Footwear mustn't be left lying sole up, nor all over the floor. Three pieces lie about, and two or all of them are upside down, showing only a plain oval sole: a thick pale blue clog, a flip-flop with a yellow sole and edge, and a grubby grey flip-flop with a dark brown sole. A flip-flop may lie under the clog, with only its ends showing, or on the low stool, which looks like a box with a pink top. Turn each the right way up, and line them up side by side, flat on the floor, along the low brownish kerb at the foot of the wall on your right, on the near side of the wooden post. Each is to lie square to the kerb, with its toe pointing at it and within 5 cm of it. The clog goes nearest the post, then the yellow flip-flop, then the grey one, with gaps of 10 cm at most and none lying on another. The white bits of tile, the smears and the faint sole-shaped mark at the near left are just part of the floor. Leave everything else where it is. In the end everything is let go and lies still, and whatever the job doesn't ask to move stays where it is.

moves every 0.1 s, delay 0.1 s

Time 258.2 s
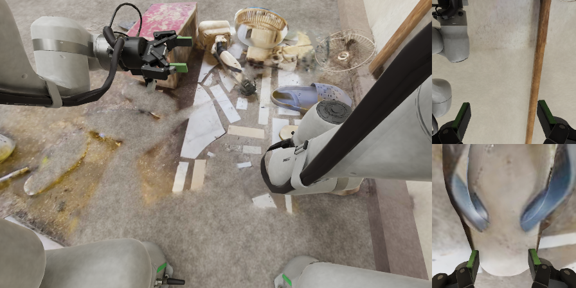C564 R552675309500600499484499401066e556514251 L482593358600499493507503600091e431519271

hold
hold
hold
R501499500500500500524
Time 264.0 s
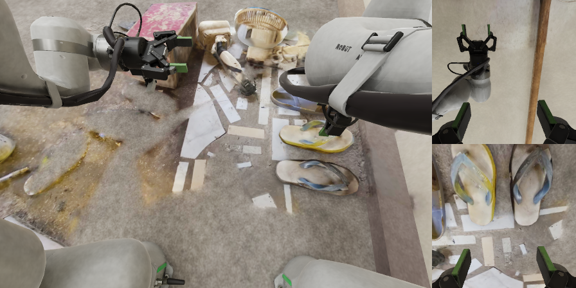C564 R563623325501600499484499401090e549512216 L482593357600500493507503600091e431519270

hold
R499502499
R499502499
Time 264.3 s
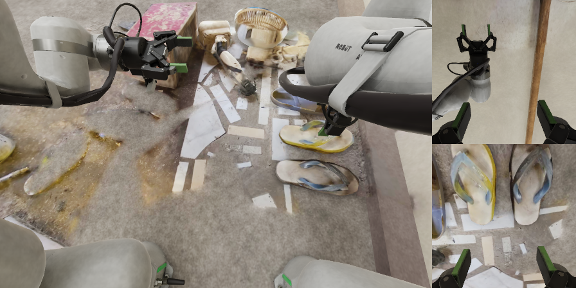C564 R563622325500600499484499401090e549512216 L482593357600500493507503600091e431519270

done
